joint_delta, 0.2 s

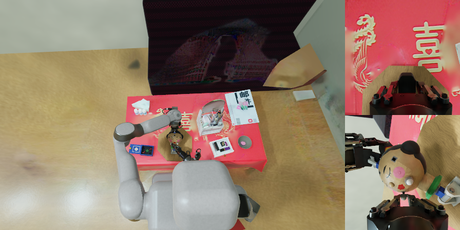R joints -71 64 -13 97 106 5 5, 393 49 145, 71 59 -40, -34 -21 -92, 15. L joints -15 -74 77 -71 -147 27 -56, 538 18 155, 16 -3 -99, -7 -100 2, 38. Camera 37 33 1491, 41 0 -91, -3 -100 -2

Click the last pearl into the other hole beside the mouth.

R501497505501501502501493 L500500500500498501498494
